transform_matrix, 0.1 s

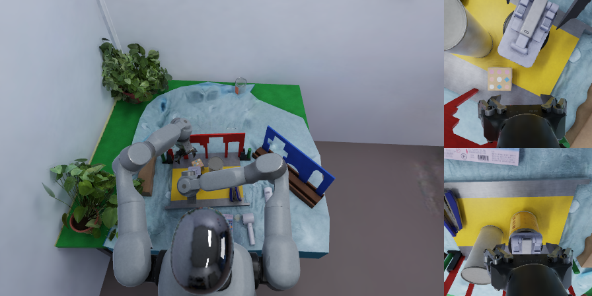R 484 108 142, 50 4 -86, -8 100 0, 88. L 623 168 104, 0 0 -100, -52 85 0, 87. Camera -132 -40 1397, 55 1 -84, 2 -100 1
right matrix: -0.862 -0.075 0.502 0.484 -0.064 0.997 0.039 0.108 -0.503 0.001 -0.864 0.142; gripper: 0.088
left matrix: -0.854 -0.521 0.002 0.623 -0.521 0.854 0.003 0.168 -0.003 0.001 -1.000 0.104; gripper: 0.087

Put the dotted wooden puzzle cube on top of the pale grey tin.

right matrix: -0.862 -0.075 0.501 0.477 -0.065 0.997 0.038 0.108 -0.503 0.000 -0.864 0.152; gripper: 0.089
left matrix: -0.853 -0.521 0.003 0.623 -0.521 0.853 0.005 0.168 -0.005 0.003 -1.000 0.104
